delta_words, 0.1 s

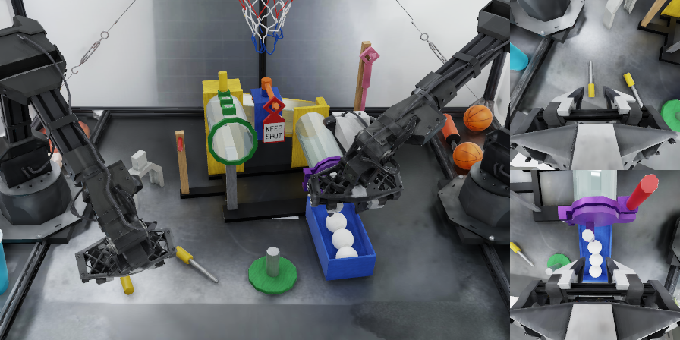R 159 621 731, -7 92 40, 99 1 14, 44. L -223 669 646, -23 81 54, 92 1 39, 43. Camera 729, 0 59 81, 100 0 0

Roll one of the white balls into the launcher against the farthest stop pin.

R right 0 open 1 L left 4 down 7 near 4 tipaway 1 ccw 1 open 1
